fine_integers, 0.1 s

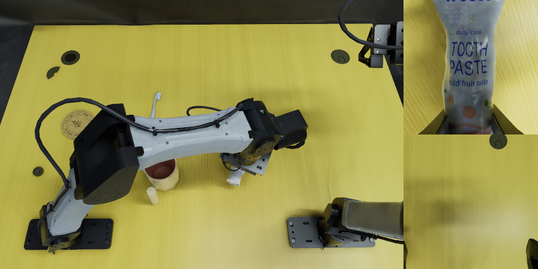R 277 -355 309, 49 1 -87, 0 -100 -1, 98. L 162 -103 57, 15 -2 -99, -40 -92 -4, 29. Camera -80 0 720, 43 -1 -90, -1 -100 0
27706,-35462,30851,-30328,104,-7878,9820,16241,-10275,5734,-30580,6358,-2330,2931

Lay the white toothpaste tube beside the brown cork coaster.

27715,-35456,30870,-30322,107,-7892,9820,16273,-10652,6727,-30840,6379,-2520,2476
